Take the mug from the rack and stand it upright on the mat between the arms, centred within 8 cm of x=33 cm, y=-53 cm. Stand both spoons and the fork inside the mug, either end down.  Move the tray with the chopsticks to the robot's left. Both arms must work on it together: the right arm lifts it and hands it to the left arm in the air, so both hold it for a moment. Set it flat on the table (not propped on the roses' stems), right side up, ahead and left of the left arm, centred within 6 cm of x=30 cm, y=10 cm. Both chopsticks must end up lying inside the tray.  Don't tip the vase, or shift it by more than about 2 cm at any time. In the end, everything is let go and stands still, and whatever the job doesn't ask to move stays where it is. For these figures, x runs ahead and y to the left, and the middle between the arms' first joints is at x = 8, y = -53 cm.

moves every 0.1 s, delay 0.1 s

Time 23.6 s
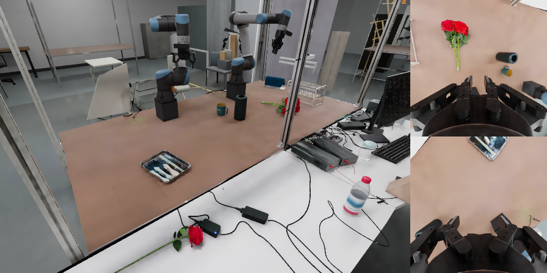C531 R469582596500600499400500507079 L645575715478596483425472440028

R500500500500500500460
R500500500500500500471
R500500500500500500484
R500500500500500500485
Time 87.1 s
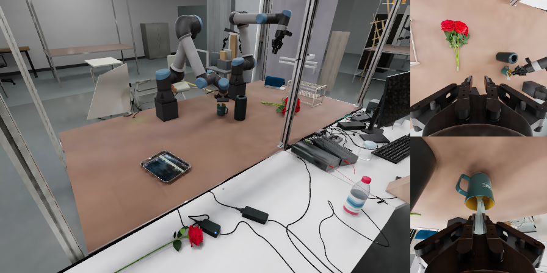C531 R536663674502570571400500502015 L645575715478596483425472440028

R500500499500500500513
R500500499500500500508
hold
R500488500
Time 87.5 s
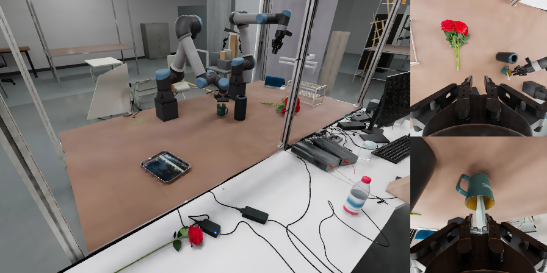C531 R536663674502570571400500502028 L645575715478596483425472440028

R500476500
R496454493499500500500
R491437486498499499500
R482430470497497498500
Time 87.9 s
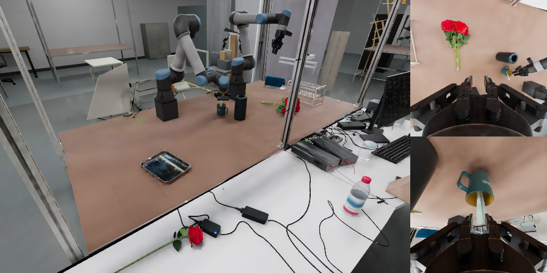C531 R536658673502570571400500502028 L645575715478596483425472440028

R474429456496496497500
R477447461496496497500
R483464471497497498500
R489480483
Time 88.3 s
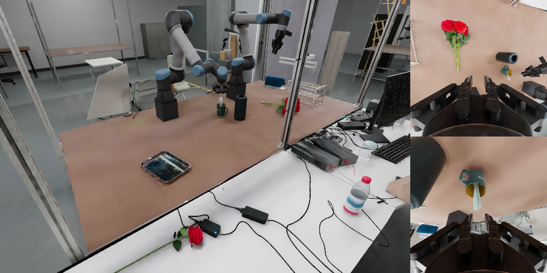C531 R531642665501572569400502499028 L645575715478596483425472440028

R494490492
R497496496
R499498498
hold
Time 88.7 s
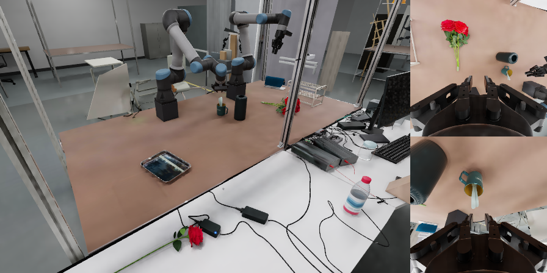C531 R529639662501573568400503498028 L645575715478596483425472440028

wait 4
R501501498
R505502488499500498500
R509503472498499495500
R514505451497497492500
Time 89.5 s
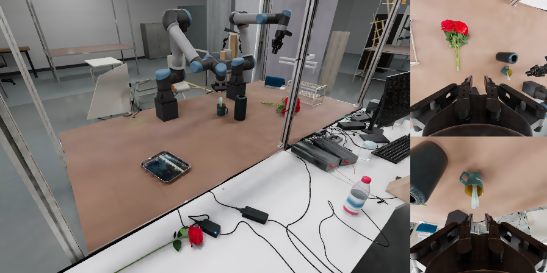C531 R530638661501573568400504498028 L645575715478596483425472440028

R518507428495496489500
R520510405493494487500
R518513383492493485500
R514516363490492483500
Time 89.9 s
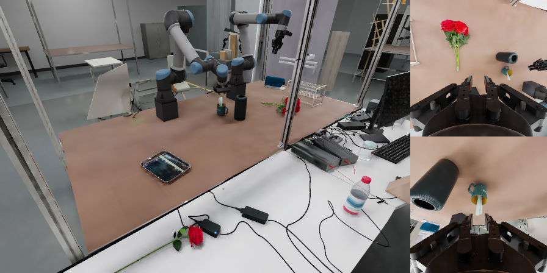C531 R534639645506576565401512495028 L645575715478596483425472440028

R508514389492493487500
R501516376490492486500
R491520362489491486500
R490517388491493489500
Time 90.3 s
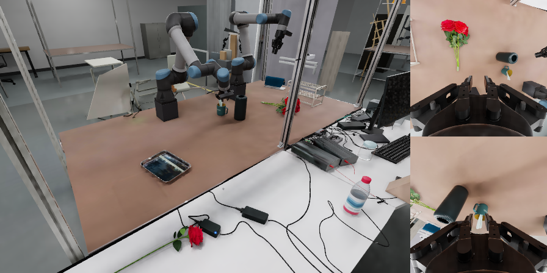C531 R538642616512579560404524487028 L645575715478596483425472440028

R479521369489491488500
R465525354487490487500
R468521381489492490500
R453526364487490489500
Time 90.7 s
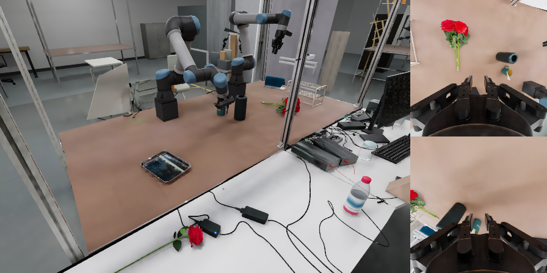C531 R534647584517583553408533477028 L645575715478596483425472440028

R462520400491493492500
R445525381489491491500
R455520411492493494500
R435526390489491493500
